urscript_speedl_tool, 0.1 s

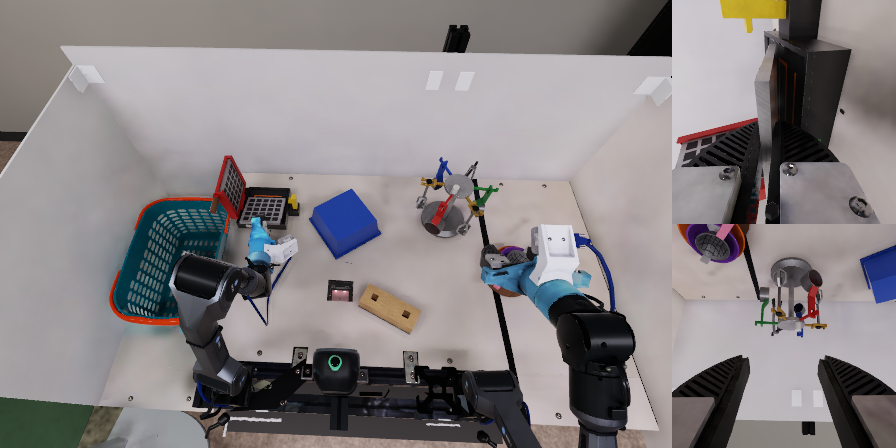R 327 595 283, 5 63 77, -100 2 5, 63. L -219 864 518, -10 32 94, 0 95 -32, 8. Camera 1077, -1 86 50, 100 1 0

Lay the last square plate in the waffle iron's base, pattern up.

speedl(in_tool([0.000, 0.000, 0.000, 0.00, 0.00, 0.00]), a=5) # right
rq_move(85) # right
speedl(in_tool([-0.001, 0.010, -0.006, 0.00, 0.00, 0.00]), a=5) # left
rq_move(194) # left
